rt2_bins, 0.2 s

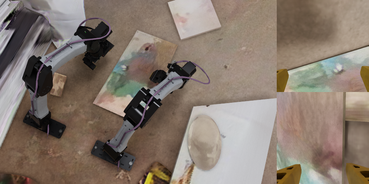R 400 -231 51, 12 51 -85, -5 -86 -51, 56. L 384 56 105, 14 -7 -99, 95 -28 15, 94. Camera -55 -325 1353, 27 12 -96, 41 -91 0

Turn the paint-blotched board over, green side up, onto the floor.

0 127 118 126 142 115 119 127 113 146 167 152 105 97 0
